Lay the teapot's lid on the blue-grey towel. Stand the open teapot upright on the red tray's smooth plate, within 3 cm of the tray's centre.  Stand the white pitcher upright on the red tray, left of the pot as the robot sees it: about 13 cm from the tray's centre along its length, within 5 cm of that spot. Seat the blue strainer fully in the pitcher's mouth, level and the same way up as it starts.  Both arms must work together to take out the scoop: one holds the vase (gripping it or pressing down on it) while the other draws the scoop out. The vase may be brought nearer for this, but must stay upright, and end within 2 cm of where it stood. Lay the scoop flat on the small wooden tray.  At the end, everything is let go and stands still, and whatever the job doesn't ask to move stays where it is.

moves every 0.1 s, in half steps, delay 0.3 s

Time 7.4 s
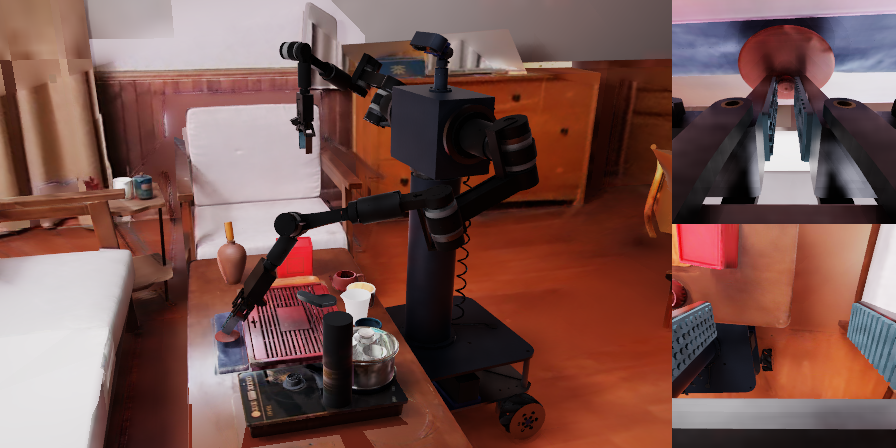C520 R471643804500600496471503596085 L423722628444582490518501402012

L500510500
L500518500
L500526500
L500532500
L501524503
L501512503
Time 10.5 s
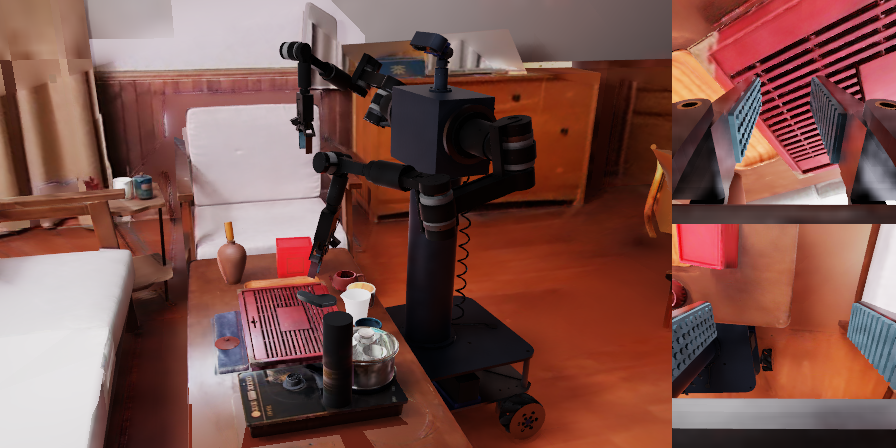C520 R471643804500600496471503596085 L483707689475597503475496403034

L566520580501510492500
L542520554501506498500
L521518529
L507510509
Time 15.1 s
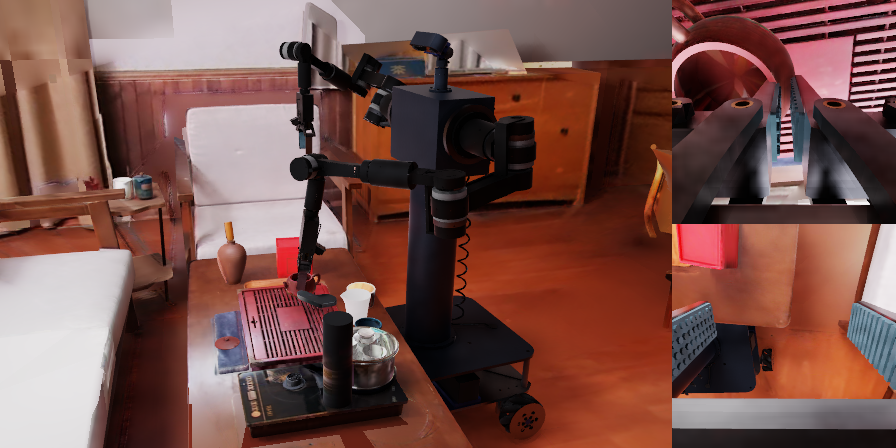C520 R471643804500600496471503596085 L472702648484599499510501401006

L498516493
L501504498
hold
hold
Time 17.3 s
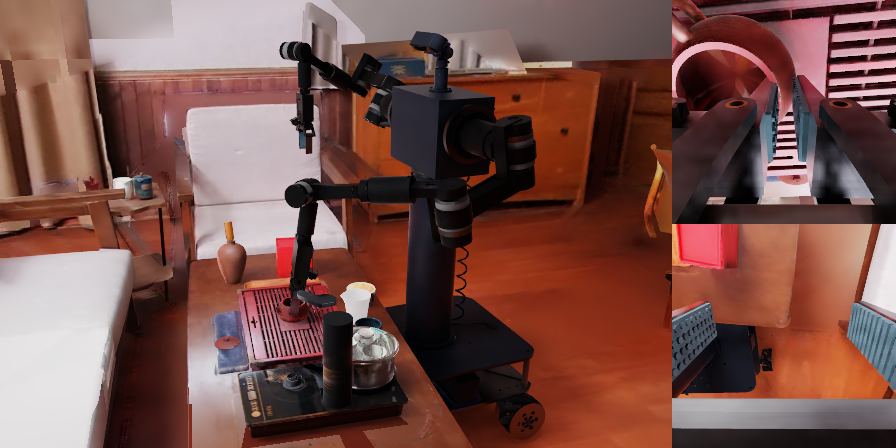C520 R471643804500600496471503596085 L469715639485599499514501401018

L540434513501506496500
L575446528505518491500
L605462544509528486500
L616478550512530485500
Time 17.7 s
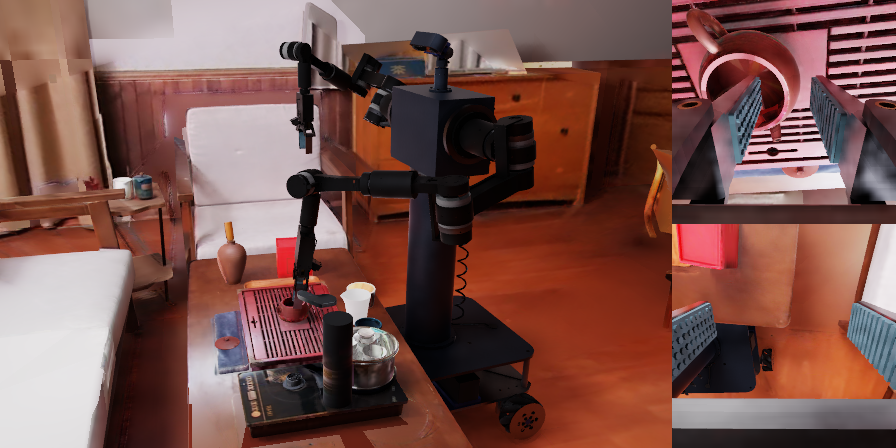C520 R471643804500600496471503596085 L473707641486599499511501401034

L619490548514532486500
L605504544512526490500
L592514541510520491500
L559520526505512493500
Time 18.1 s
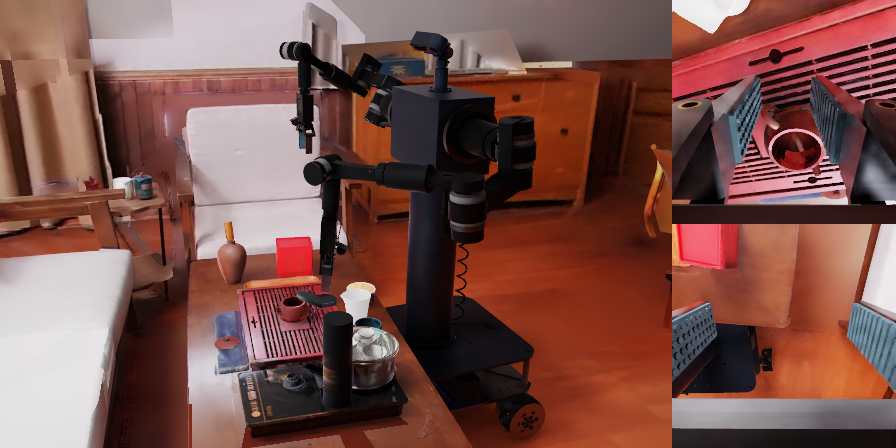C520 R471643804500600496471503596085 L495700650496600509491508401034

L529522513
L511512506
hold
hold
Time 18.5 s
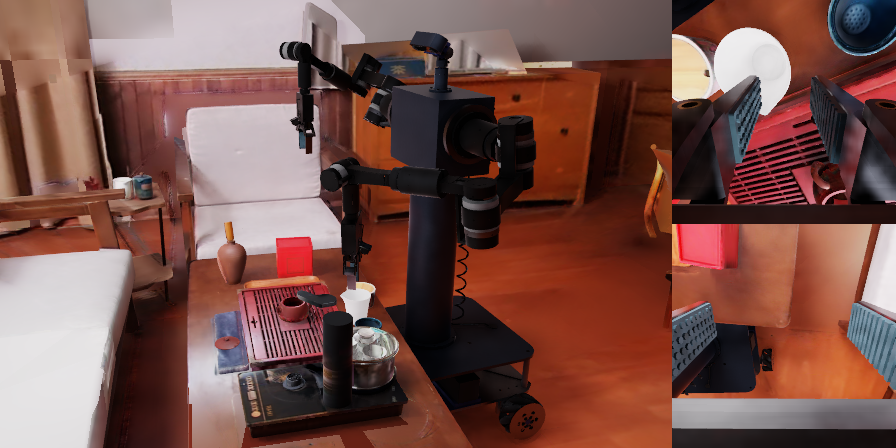C520 R471643804500600496471503596085 L511703658503599514479515403034

hold
L500510500
L499520502
L499538504
L499554504
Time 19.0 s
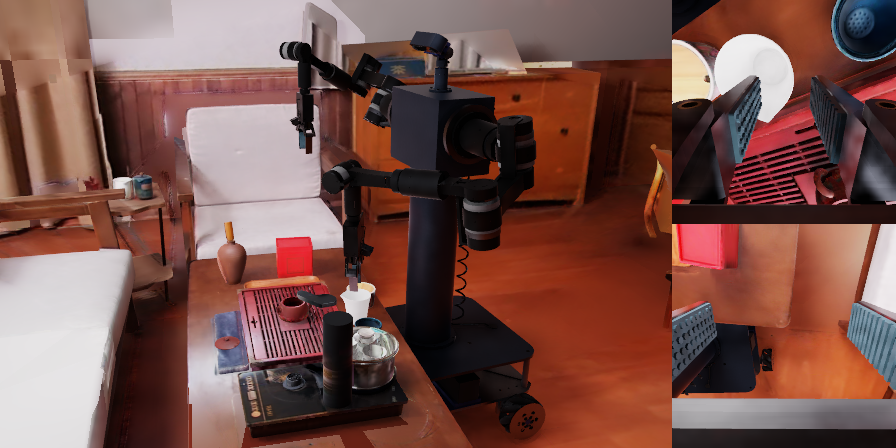C520 R471643804500600496471503596085 L512704658503599514479515403034

L500554504
L502550507
L502536505
L503524503
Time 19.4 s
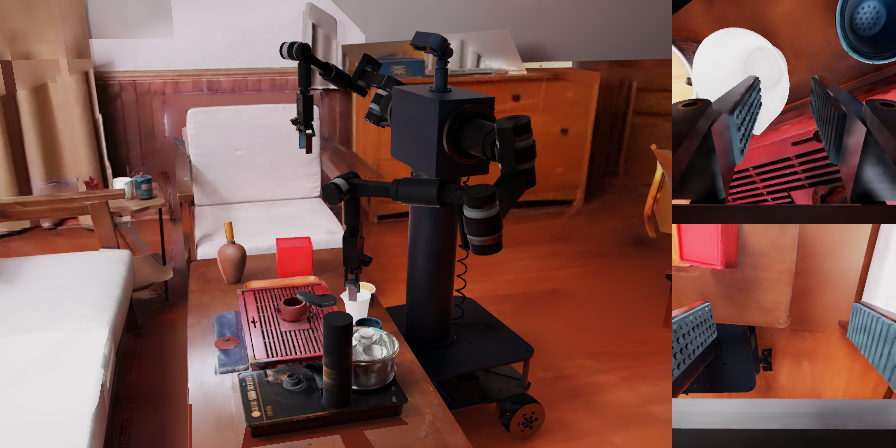C520 R471643804500600496471503596085 L511713658503599514480515403034

L501510503
hold
hold
hold
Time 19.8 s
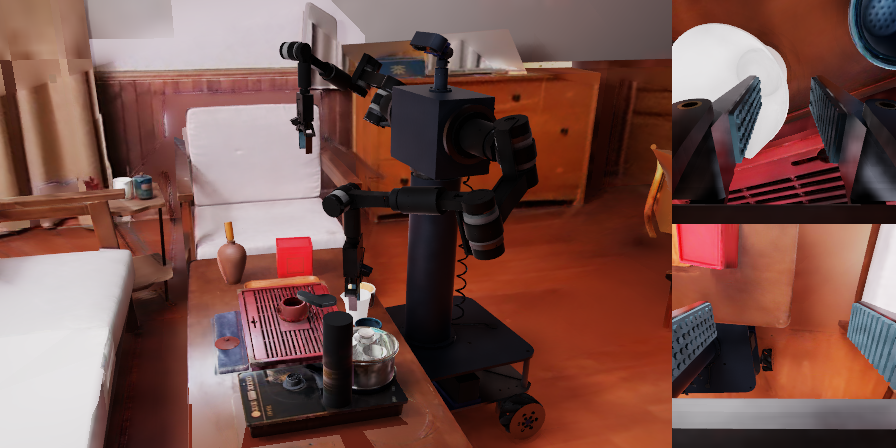C520 R471643804500600496471503596085 L512720659503599514480515403034

L500500500502500501466
L500500500502500501466
L500500500500500500479
hold
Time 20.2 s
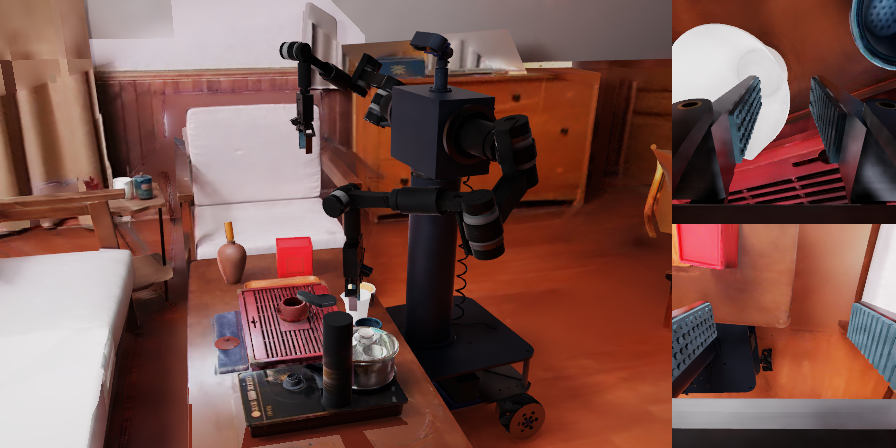C520 R471643804500600496471503596085 L512720660503599515480515403028

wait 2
L500486500
L500474500
L502446484500490500496
L506422468500480500496
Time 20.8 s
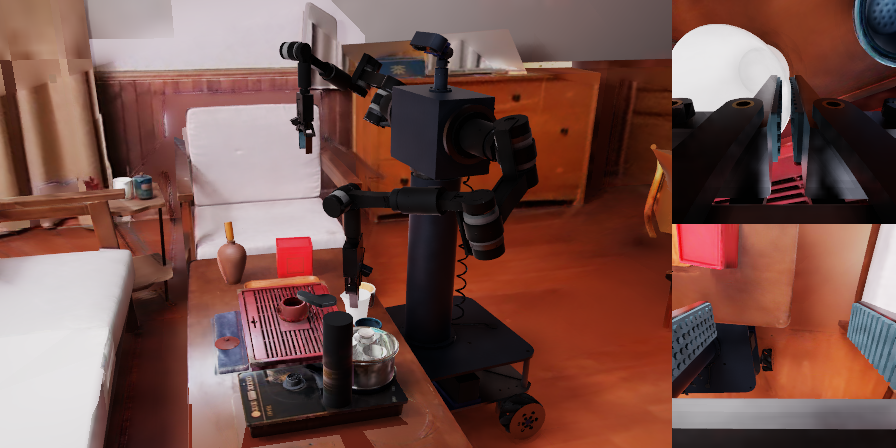C520 R471643804500600496471503596085 L512720660503599515479515403006

L503424435500466500496
L501432411500454500496
L488446395499448502496
L475460390499444502496
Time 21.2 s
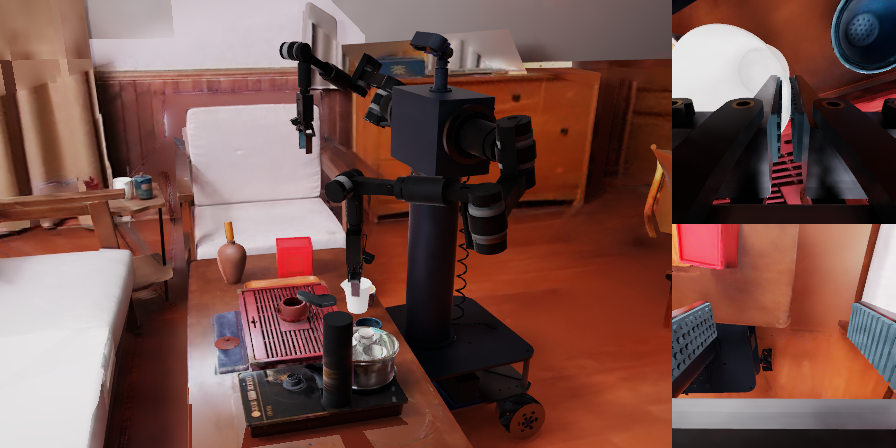C520 R471643804500600496471503596085 L513707655502599516490516402006

L456474394500442500496
L441482399500442500496
L425494410500444500496
L411504424500448500496
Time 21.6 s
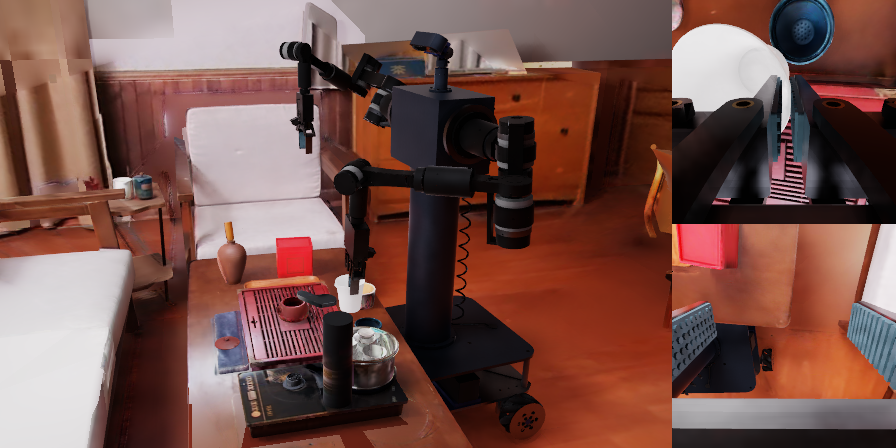C520 R471643804500600496471503596085 L509697633495599514530515406006

L411512446500460500496
L416520462500470500496
L445522482500484500496
L470520495
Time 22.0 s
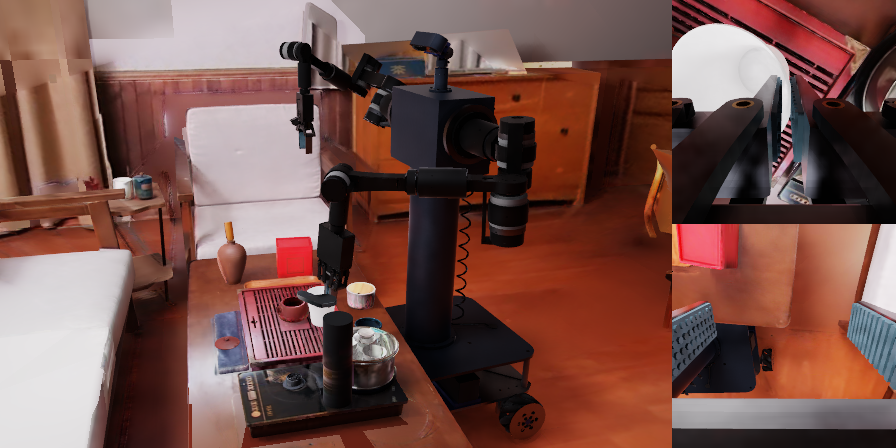C520 R471643804500600496471503596085 L492696614490599511566515426006

L487510500
hold
hold
hold
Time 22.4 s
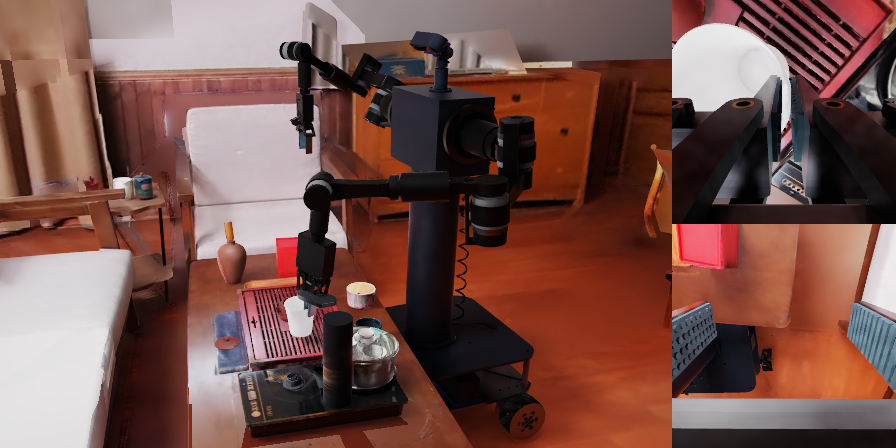C520 R471643804500600496471503596085 L482700610489599510574515434006

L500510500
L500518500
L500524500
L500528500
L500520500
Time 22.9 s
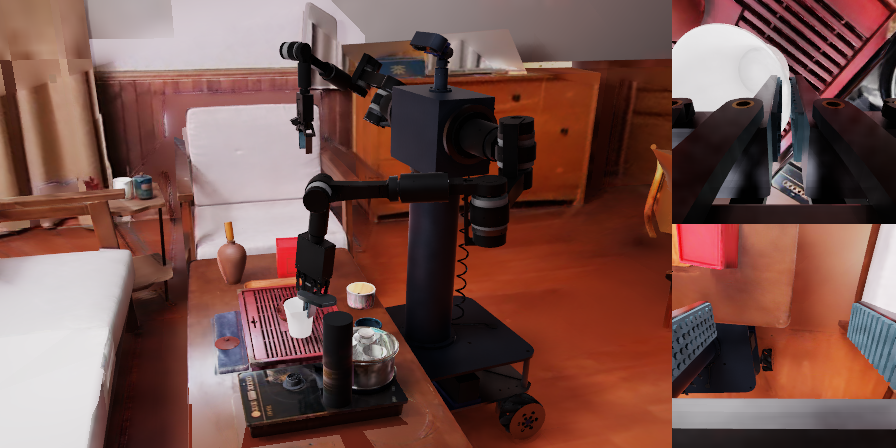C520 R471643804500600496471503596085 L481701610489599510574515434006

L500512500
L500506500
hold
hold
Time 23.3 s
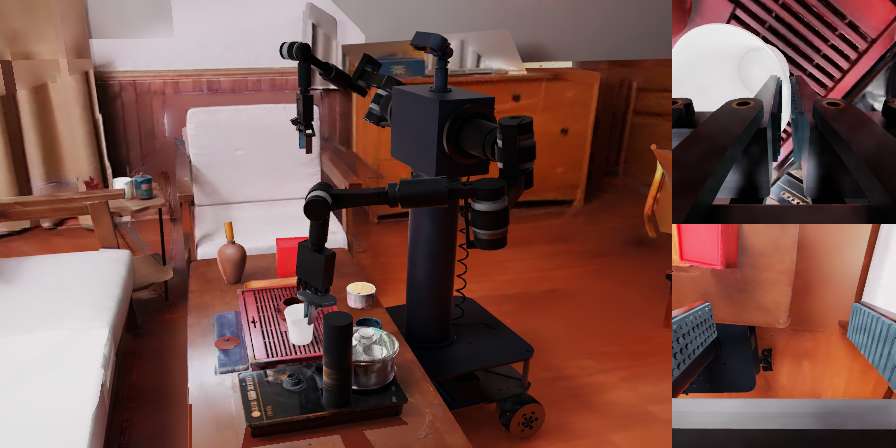C520 R471643804500600496471503596085 L481706610489599510574515434006

hold
L500498500500498500540
L500498500500498500540
L503486499500500500540
L503474497500500500540
L514456503498504499540
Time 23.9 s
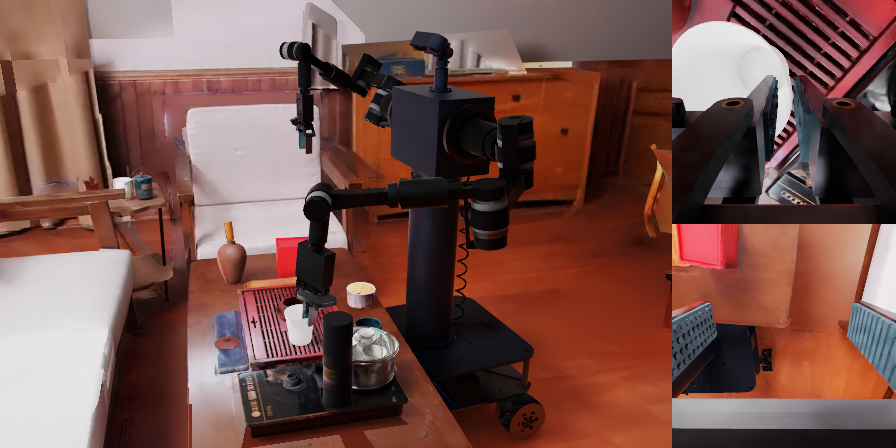C520 R471643804500600496471503596085 L481706610489599510574515434021

L525444507497508501530
L556470534494534500514
L582498554489560500500
L588516563488572498500
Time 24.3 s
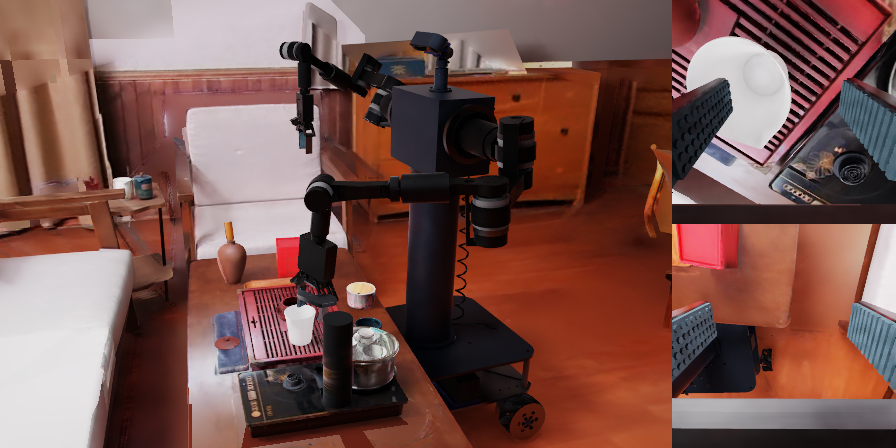C520 R471643804500600496471503596085 L484700611490599510571514431076

L586526562488580498500
L582534560489582496500
L582540560489580494500
L575546558493568495500
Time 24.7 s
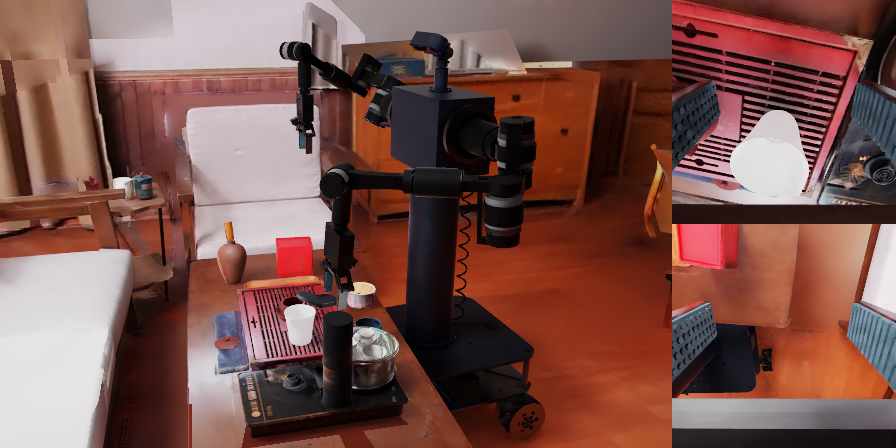C520 R471643804500600496471503596085 L500699622493600506532508405083

L566548552495554496500
L541538532497530497500
L522530517498510499500
L509516505
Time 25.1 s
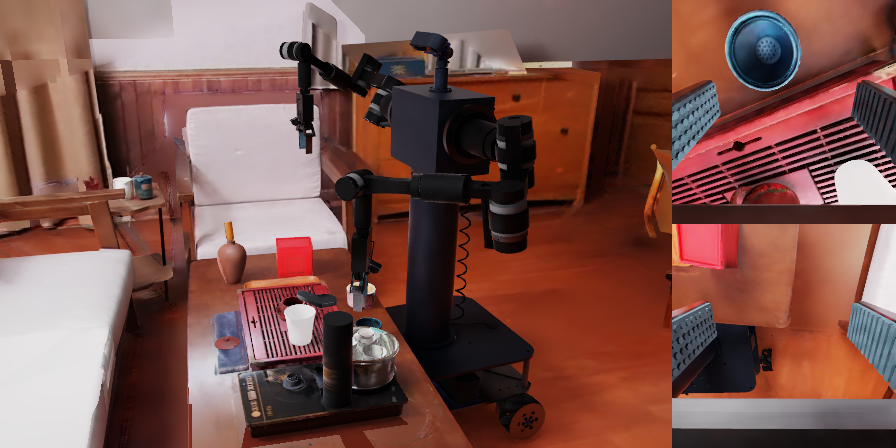C520 R471643804500600496471503596085 L517709634499600501476501403083

L502502501
hold
hold
L500514500
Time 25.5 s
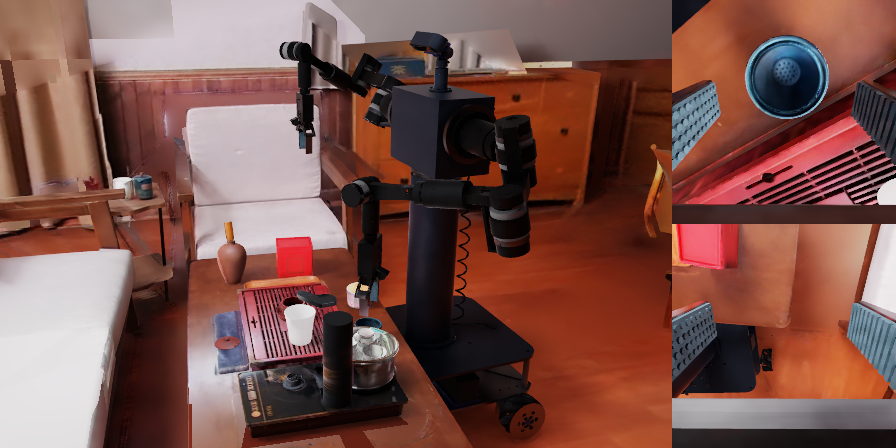C520 R471643804500600496471503596085 L521714638500600500466500406083

L498528499
L498548499
L498562499
L500548500
L502532501
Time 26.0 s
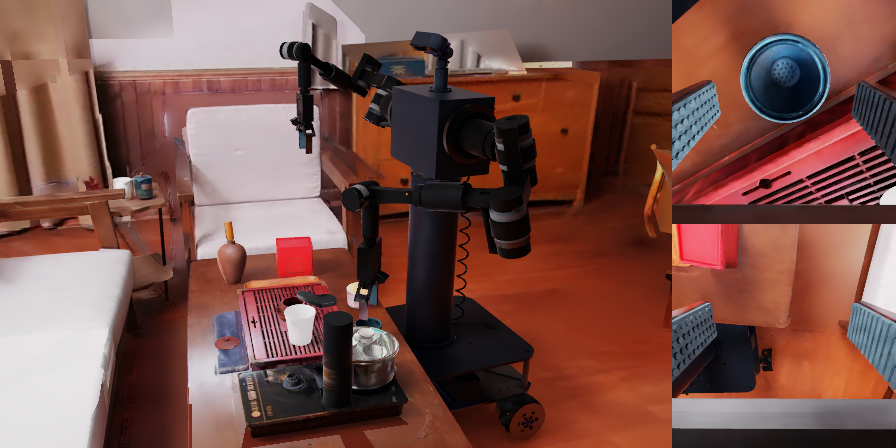C520 R471643804500600496471503596085 L521718638500600500467500406083

L500516500
hold
hold
hold
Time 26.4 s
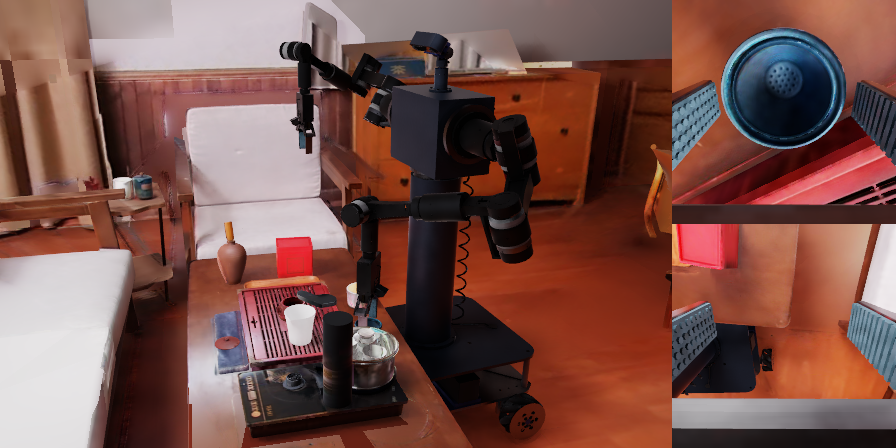C520 R471643804500600496471503596085 L521727638500600500467500406083

L500498500500500500483
L500498500500500500483
L500500500500500500488
hold
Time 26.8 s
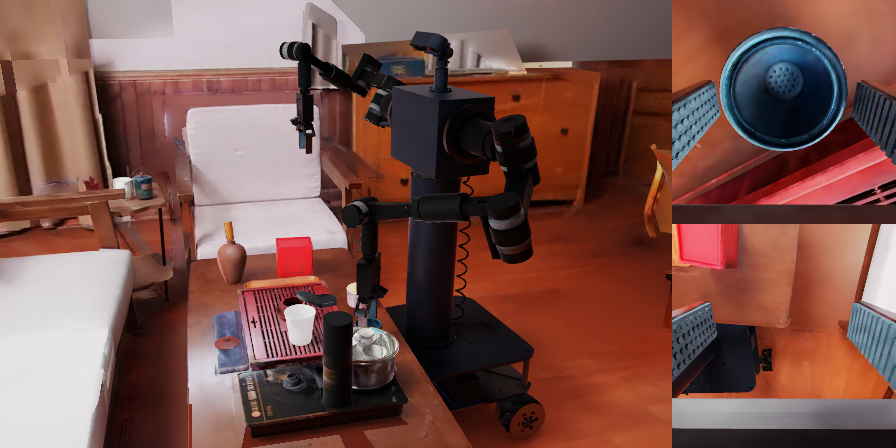C520 R471643804500600496471503596085 L521727638500600500467500406082

hold
hold
L500488500500500500506
L500476500
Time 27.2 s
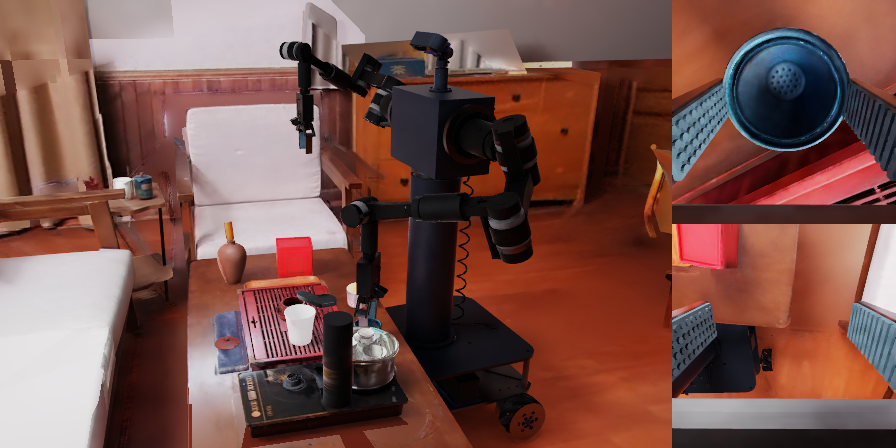C520 R471643804500600496471503596085 L520727638500600500467500406071

L494450498
L487428495
L466416489
L448410485
L432416481
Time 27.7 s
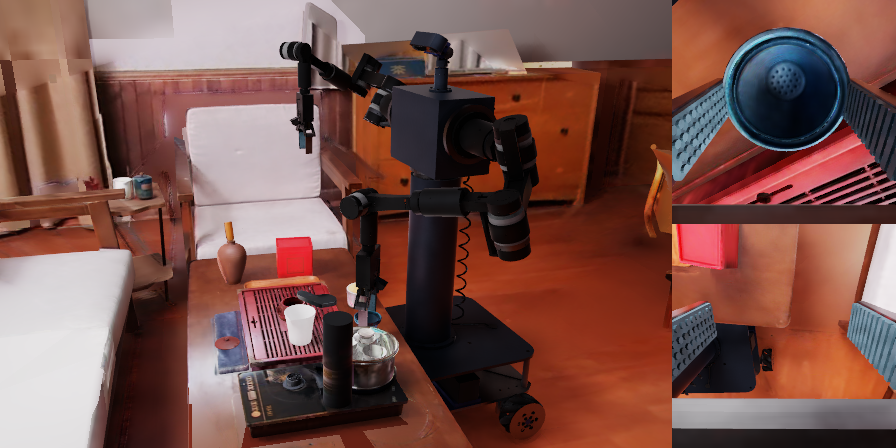C520 R471643804500600496471503596085 L520720638500600500466500406071

L423424478
L417434476
L411442475
L407452476
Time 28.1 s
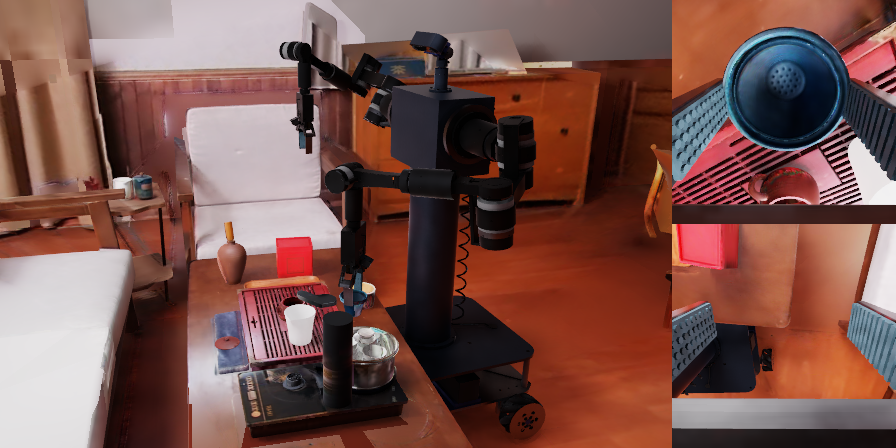C520 R471643804500600496471503596085 L508702634500600500466500406071

L403458474
L411474475
L420486479
L449502487
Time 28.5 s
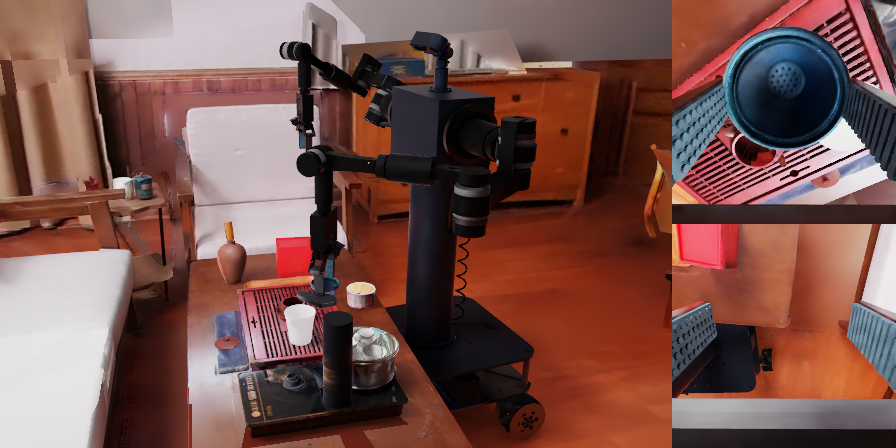C520 R471643804500600496471503596085 L488690627500600500466500406071

L475512497
L489508500
hold
hold
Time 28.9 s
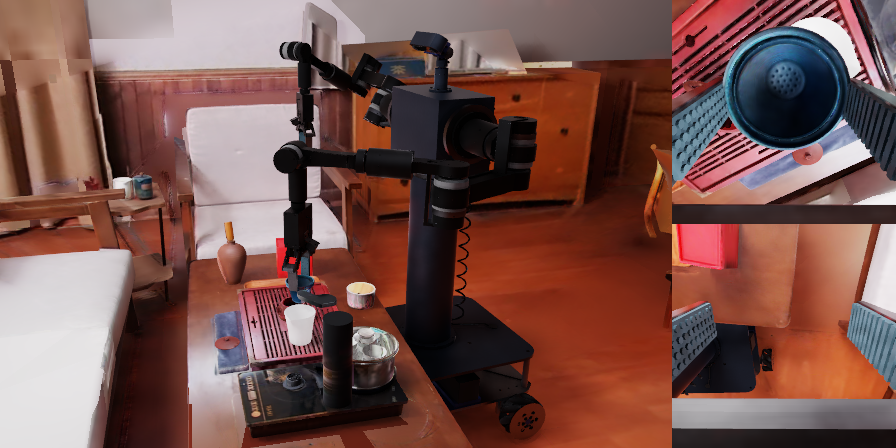C520 R471643804500600496471503596085 L474688623500600500467500406071

hold
L504502484
L506504468
L504528465
L504552467
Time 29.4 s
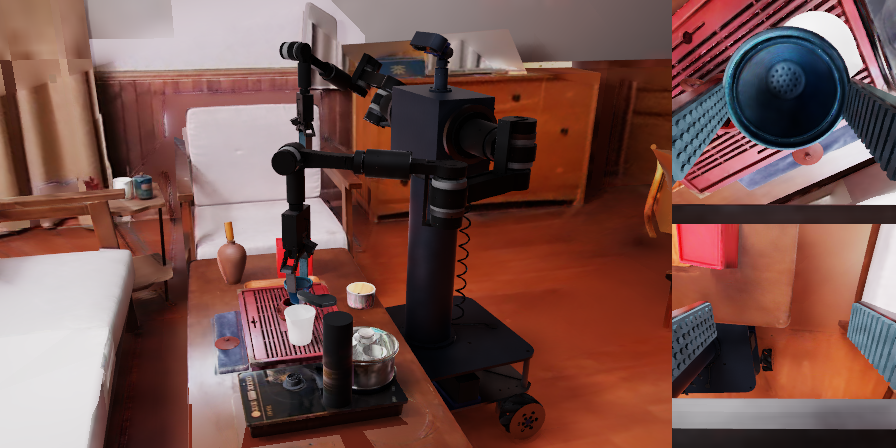C520 R471643804500600496471503596085 L474689623500600500466500406071

L503560482
L502560494
L502542501
L502526501
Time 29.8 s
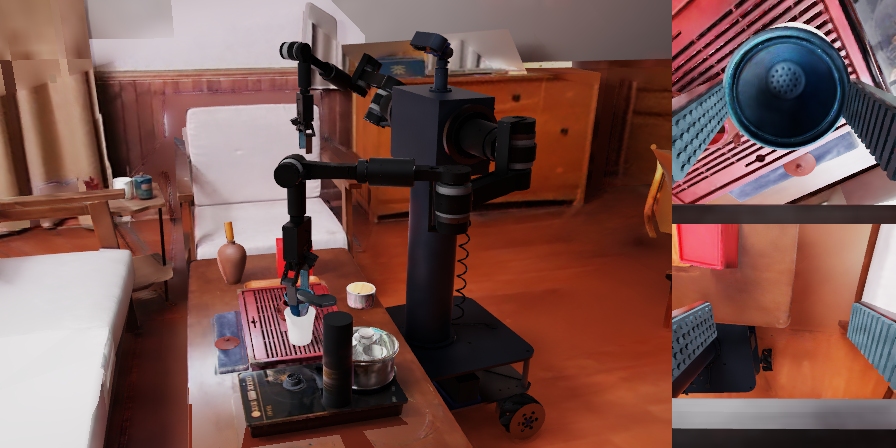C520 R471643804500600496471503596085 L474696617500600500466500406071

L500512500
hold
hold
hold
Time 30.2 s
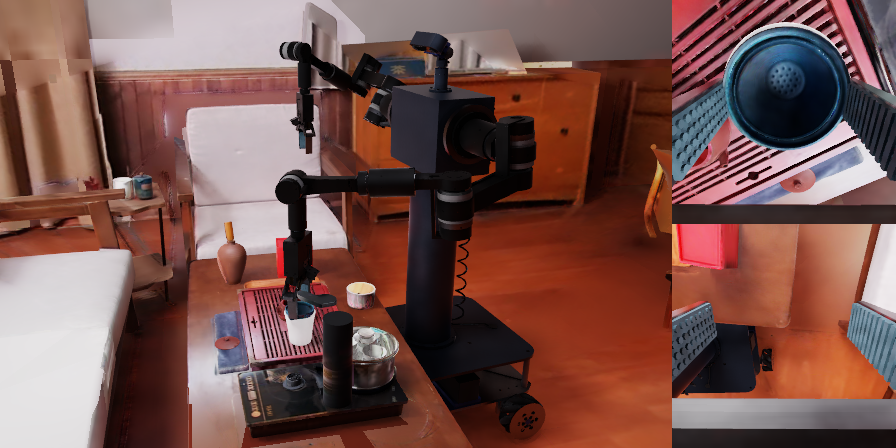C520 R471643804500600496471503596085 L475704616500600500467500406071

R496492499 L500500500500500500514
R493482495 L500500500500500500514
R473502481496508499500 L500488500500500500512
R452526469494514500500 L500474500500500500505
R442552461488528498500 L492452516502500501500
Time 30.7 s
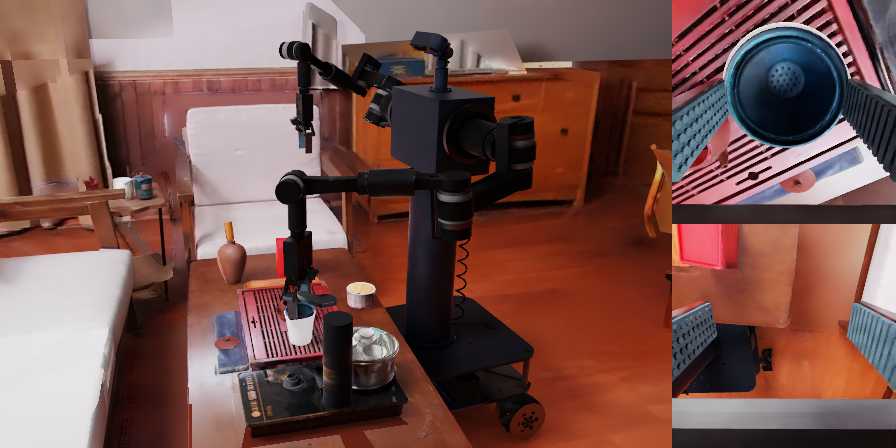C520 R470642803500600497471503596085 L475704616500600500467500406076

R437572457481540495500 L484432537505502504500
R439580458478548492500 L472432571511508511500
R439584458476554489500 L460440596517512517500
R441586459475554486500 L456450607519514522500
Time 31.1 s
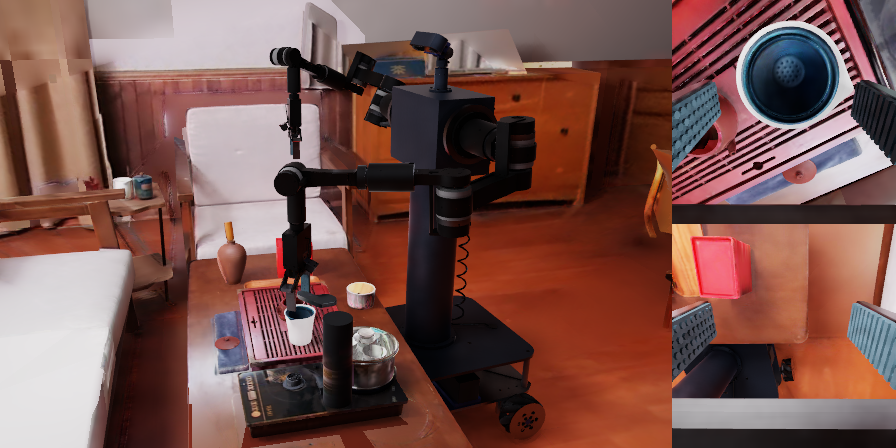C520 R460649796500599488487512598085 L474697618499600501466501406083

R443586458472556483500 L455458609521516523500
R443586458470558478500 L456462612523516525500
R443588459471560474500 L456464612524516528500
R445590458471558470500 L456468612523518530500
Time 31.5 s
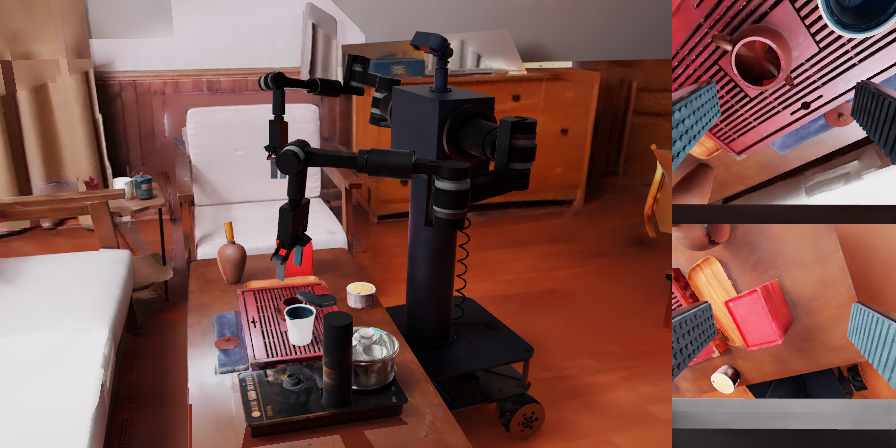C520 R446666786500595470529529591085 L465685640487598515456508410083

R448590457469554467500 L454472611522516532500
R448590455470552465500 L456474614522516534500
R451590454471550464500 L457476614520516533500
R452590452473546462500 L455478616520514531500
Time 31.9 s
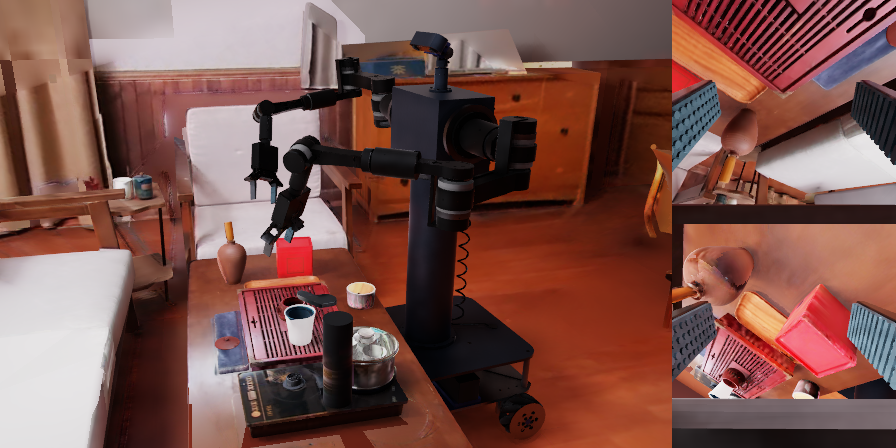C520 R432684777499586448571537560085 L455677664469589534443511418083

R452592450474542460500 L454480617519512530500
R454590446475536463500 L456484618515510529500
R457588443478530466500 L456486618514510526500
R468574448484520475500 L463494604511508521500
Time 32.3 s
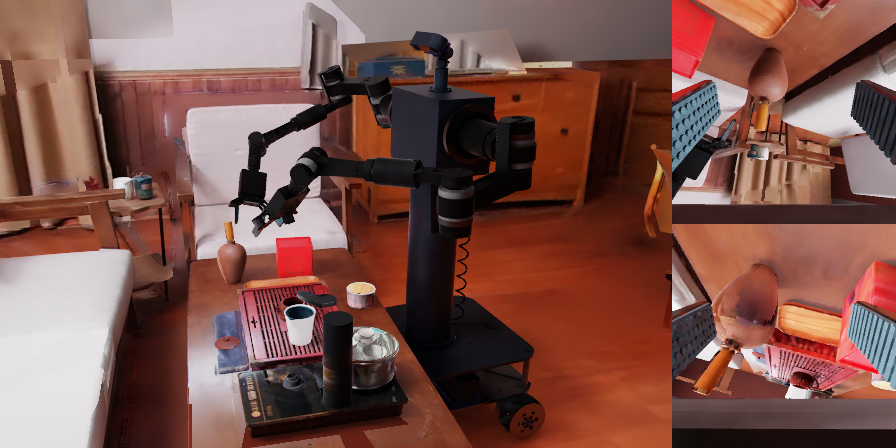C520 R420703767498573431595523522085 L444672689453572551432507427083

R478562451489512483500 L468500591510504514500
R490540464495506492500 L480508561504502506500
R498522471 L491512535
R500510487 L496506516
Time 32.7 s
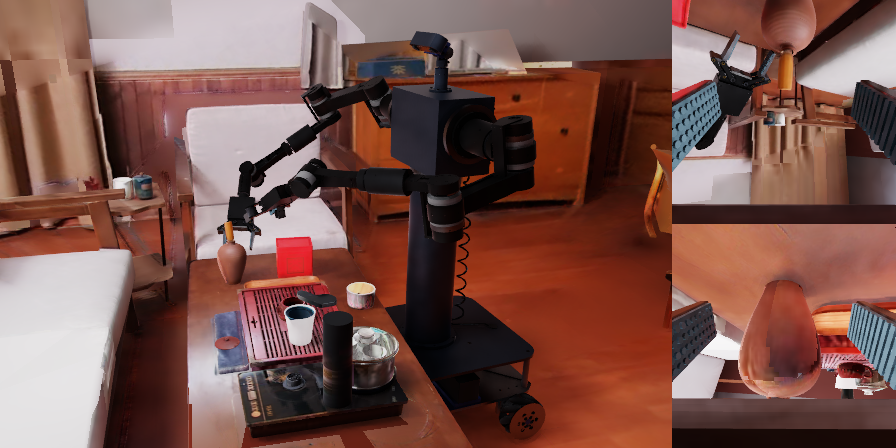C520 R411720757498563422600503500085 L435669712444557560427501432083

R501502496 L500500504
hold
hold
hold
